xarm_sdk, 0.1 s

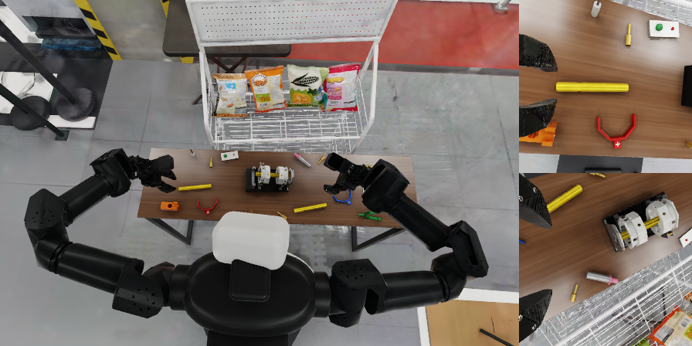R 426 -263 188, 33 31 -89, 89 -41 18, 80. L 394 354 100, 7 -33 -94, -99 -15 -2, 36. Camera 4 -26 1327, 35 2 -94, 5 -100 -1
right.set_servo_cartesian([426.1, -263.4, 187.9, 168.3, -24.4, 70.3])
right.set_gripper_position(680)
left.set_servo_cartesian([394.5, 354.0, 100.1, -178.6, -19.9, -81.8])
left.set_gripper_position(306)

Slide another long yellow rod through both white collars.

right.set_gripper_position(681)
left.set_servo_cartesian([391.7, 358.7, 87.4, -179.2, -19.8, -81.4])
left.set_gripper_position(310)
